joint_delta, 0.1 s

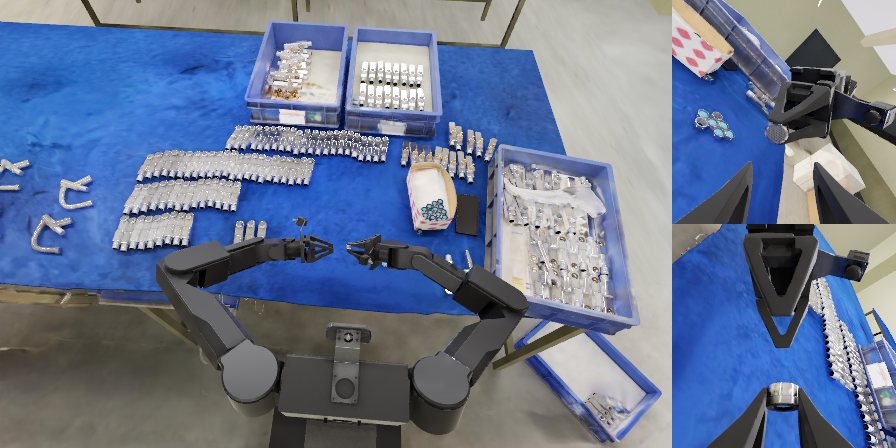R joints -63 39 72 -103 -22 27 6, 440 -1 164, 28 90 -34, 72 5 70, 21. L joints 78 -46 -110 89 118 -45 -4, 431 67 166, 10 -99 -1, -70 -8 71, 44. Camera -111 19 1220, 52 3 -86, 7 -100 1

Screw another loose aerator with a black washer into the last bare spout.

R498468504483498485515493 L500500500500500500500501
